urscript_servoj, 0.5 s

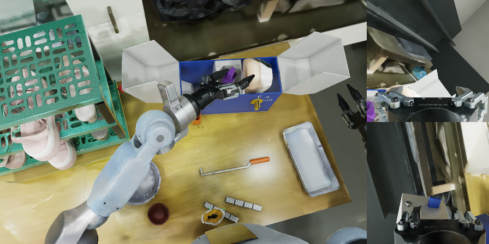R joints -108 53 63 102 148 -24 -6, 396 -514 231, 99 7 -14, -15 21 -96, 50. L joints 25 -65 17 -107 -93 30 -13, 490 -178 370, 38 -91 -18, -61 -39 69, 103. Camera 170 71 1178, 26 -7 -96, -26 -97 0
servoj([-1.8885, 0.9305, 1.1043, 1.7717, 2.5833, -0.4196, -0.0981]) # right
rq_move(132) # right
servoj([0.4305, -1.1263, 0.2923, -1.8747, -1.6268, 0.5258, -0.2265]) # left
rq_move(0) # left

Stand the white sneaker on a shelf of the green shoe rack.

rq_move(131) # right
servoj([0.0739, -1.1827, 0.5192, -1.6776, -1.5057, 0.6717, -0.0738]) # left
